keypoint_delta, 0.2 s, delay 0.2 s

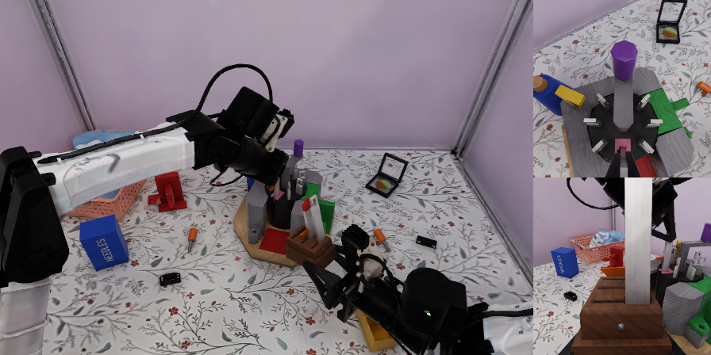R 88 490 361, -69 4 72, 72 -1 69, 52. L 17 463 568, 44 69 58, 80 0 -60, 6. Camera 679, 0 65 76, 100 0 0

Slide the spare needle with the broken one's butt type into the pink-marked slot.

R500500500529500528471501472 L494510499500495505508495500
